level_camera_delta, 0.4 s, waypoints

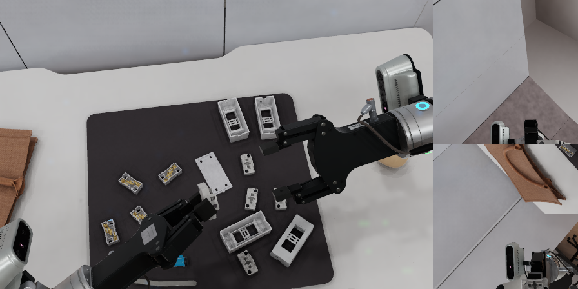R 69 489 219, -95 12 -29, 28 71 -64, 52. L -17 492 177, 79 -22 57, 27 -71 -65, 20. Camera 789, 0 89 46, 100 0 0

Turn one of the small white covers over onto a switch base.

R471591490524495456481 L547560463475534527480
